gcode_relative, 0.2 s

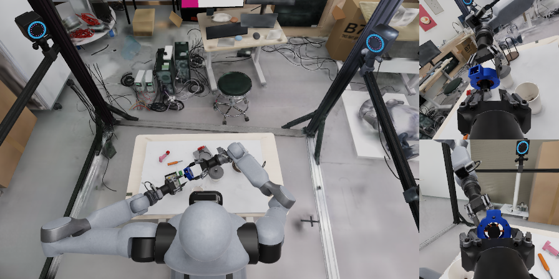R 419 106 198, -32 90 -28, 94 34 1, 76. L 395 129 181, 61 -68 -41, -78 -41 -47, 36. Camera -157 -11 1459, 54 0 -84, -1 -100 0

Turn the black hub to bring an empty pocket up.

T1 G91 G1 X0.0 Y-0.1 Z0.0 A0.0 B0.0 C0.0 S35.3
T2 G91 G1 X-5.9 Y-2.9 Z-3.9 A0.0 B0.0 C0.0 S37.7
